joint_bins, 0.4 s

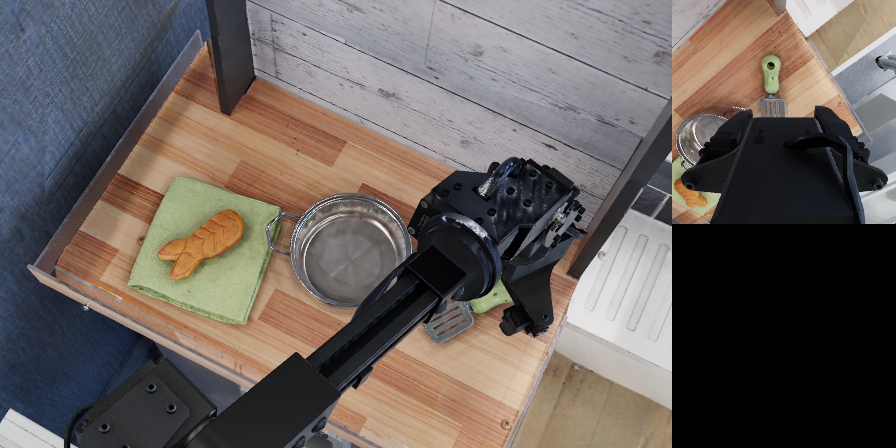R joints -15 12 12 -1 63 21, 323 -86 105, 0 -1 -100, -58 -82 1, 49. Camera 74 -89 769, 33 18 -93, 48 -87 0

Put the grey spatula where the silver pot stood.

done
